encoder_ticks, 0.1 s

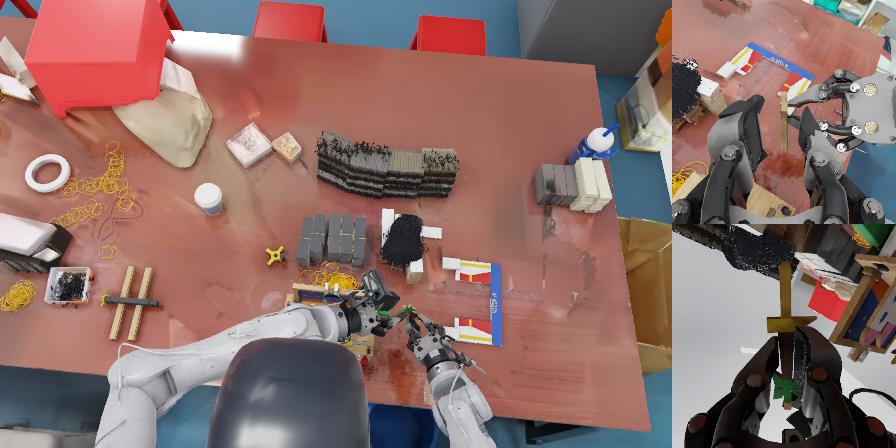R joints -109 -58 89 -120 92 12 -18, 415 -227 193, 87 32 -39, -47 78 -41, 12. L joints 38 -72 -17 -92 35 4 -18, 413 -179 252, 38 -86 -34, -88 -45 16, 27. Camera 58 -50 1396, 44 2 -90, 8 -100 1
812,1390,3060,678,3093,2186,1848,12,2481,1224,1857,1000,2451,2092,1838,27

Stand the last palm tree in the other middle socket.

812,1390,3060,678,3093,2186,1848,0,2478,1212,1859,1014,2453,2089,1841,26
